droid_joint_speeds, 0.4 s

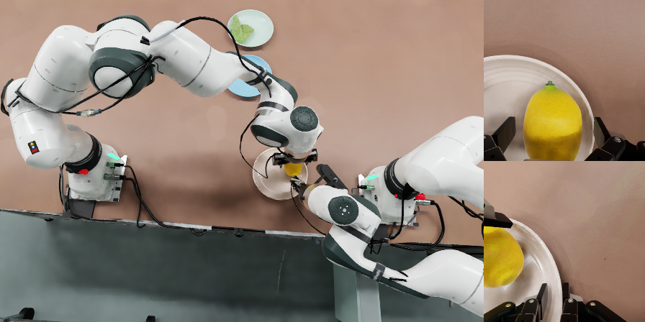R joints 40 -78 108 -162 89 123 108, -44 -209 21, 34 12 -93, -62 -71 -32, 23. L joints -61 48 -31 -93 32 138 -114, 44 -185 38, 0 -10 -100, 15 -98 10, 88. Camera -282 -19 1026, 31 2 -95, 8 -100 1

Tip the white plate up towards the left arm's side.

[0.00, 0.00, 0.00, 0.00, 0.00, 0.00, 0.00, 0.75, -0.01, 0.01, 0.00, 0.02, 0.00, -0.01, 0.00, 0.00]
